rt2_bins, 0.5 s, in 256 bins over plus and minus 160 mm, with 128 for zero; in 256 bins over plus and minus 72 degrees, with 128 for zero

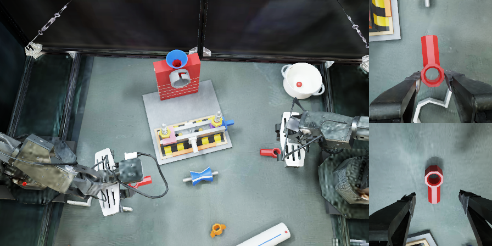R 84 -246 66, 0 -2 -100, -100 2 0, 51. L -50 168 140, 13 -47 -87, -96 -27 0, 27. Camera -180 24 943, 36 2 -93, 5 -100 0

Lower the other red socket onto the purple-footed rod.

0 129 126 106 127 128 127 38 128 128 128 128 128 128 255
